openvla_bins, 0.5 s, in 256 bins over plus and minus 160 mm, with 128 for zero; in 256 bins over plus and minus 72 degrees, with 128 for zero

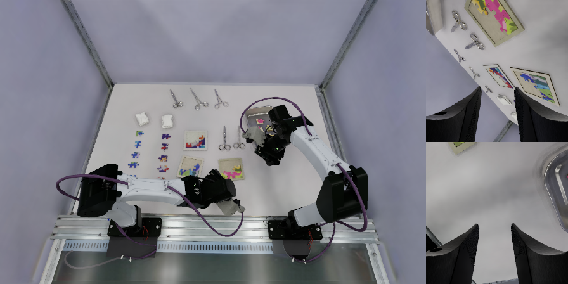R 225 67 923, -30 42 86, 34 -80 50, 40. L 6 132 896, 35 -11 93, -57 76 30, 40. Camera 942, 0 -52 -86

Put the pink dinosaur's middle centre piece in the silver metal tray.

done
